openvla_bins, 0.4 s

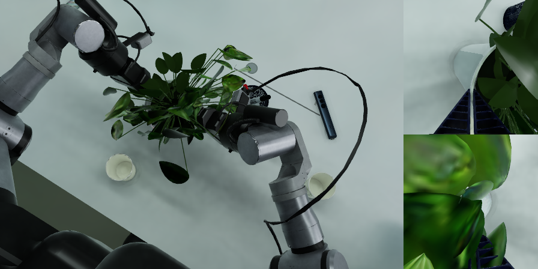R -9 -31 933, -50 -22 84, 66 53 53, 8. L -140 -110 940, 45 36 82, 76 33 -56, 7. Camera 1032, 0 -23 -97

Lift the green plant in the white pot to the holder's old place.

128 130 134 128 128 128 0 128 129 134 128 128 128 0
